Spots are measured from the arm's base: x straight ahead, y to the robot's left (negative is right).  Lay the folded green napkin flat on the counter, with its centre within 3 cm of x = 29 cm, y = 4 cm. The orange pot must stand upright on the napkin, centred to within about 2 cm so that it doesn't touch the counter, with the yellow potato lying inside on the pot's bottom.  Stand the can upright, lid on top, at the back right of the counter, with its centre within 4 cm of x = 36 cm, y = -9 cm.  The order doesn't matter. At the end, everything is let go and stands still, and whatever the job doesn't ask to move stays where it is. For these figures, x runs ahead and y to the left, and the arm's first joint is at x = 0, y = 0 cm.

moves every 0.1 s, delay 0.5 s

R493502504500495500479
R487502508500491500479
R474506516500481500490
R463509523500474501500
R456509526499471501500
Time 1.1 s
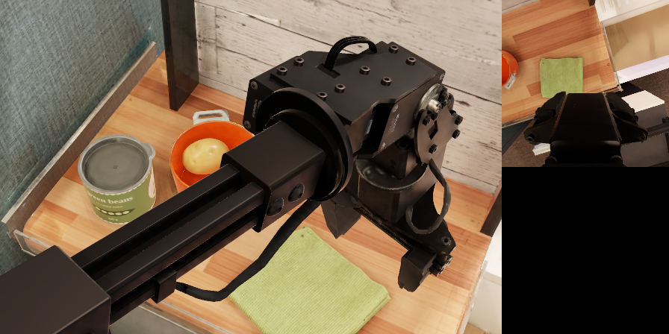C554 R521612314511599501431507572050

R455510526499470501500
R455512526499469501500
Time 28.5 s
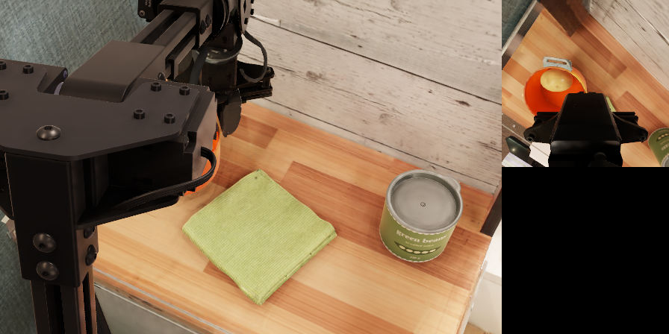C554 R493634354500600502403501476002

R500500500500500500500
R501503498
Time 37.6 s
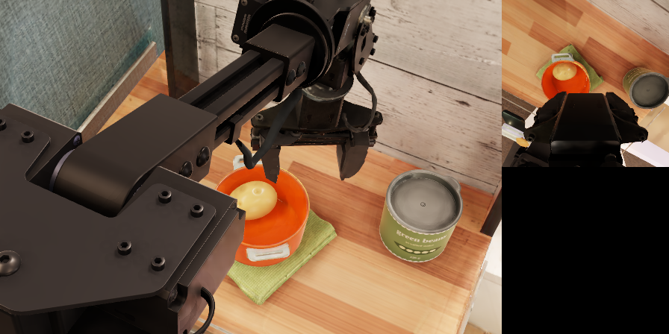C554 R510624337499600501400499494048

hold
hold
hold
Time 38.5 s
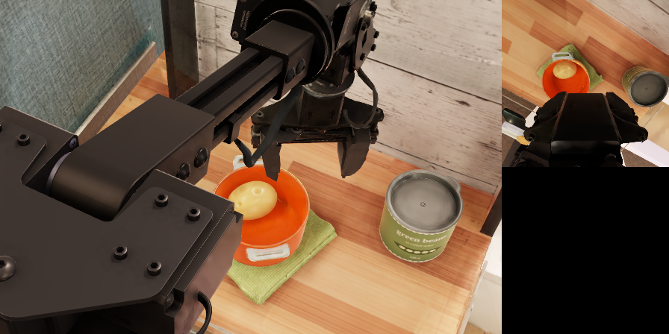C554 R510623337500600501400500494048

hold
hold
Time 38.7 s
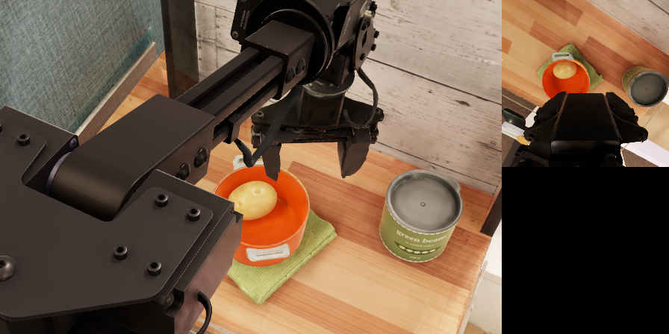C554 R510623337499600501400500494048

hold
hold
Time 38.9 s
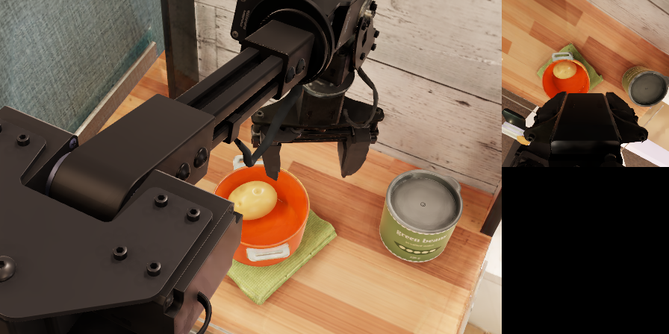C554 R510623337500600501400500494048

done
